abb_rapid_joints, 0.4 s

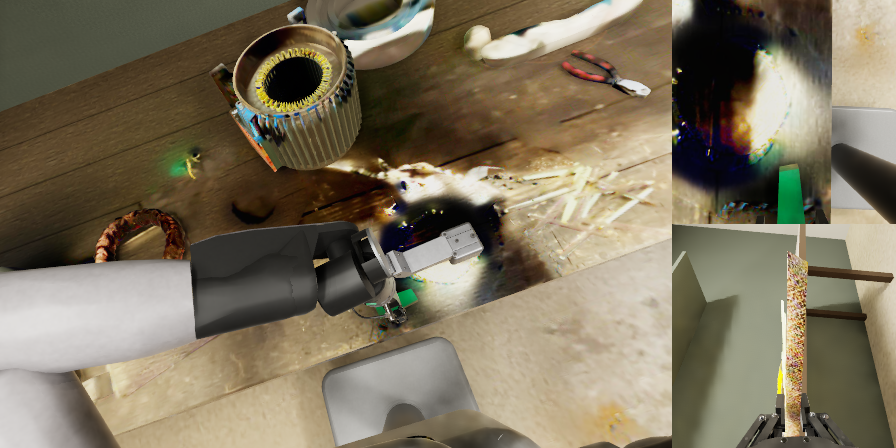R joints -76 1 48 -71 137 28 58, -167 -663 38, 62 -78 2, -4 -6 -100, 13. L joints -118 10 115 -113 -121 52 9, 268 -65 70, 2 -17 -99, -100 -9 0, 50. Camera 150 -35 719, 40 4 -91, -26 -95 -16
T_ROB_R: MoveAbsJ [-75.6,1.2,48.0,-71.1,137.3,27.7,57.6], vmax, fine, tool0;
T_ROB_R: g_MoveTo 12.7;
T_ROB_L: MoveAbsJ [-117.6,10.1,114.6,-113.1,-121.1,52.3,9.4], vmax, fine, tool0;
T_ROB_L: g_MoveTo 50.0;

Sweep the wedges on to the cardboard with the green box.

T_ROB_R: MoveAbsJ [-77.7,6.3,43.9,-91.0,131.0,26.6,50.2], vmax, fine, tool0;
T_ROB_R: g_MoveTo 0.0;
T_ROB_L: g_MoveTo 51.3;
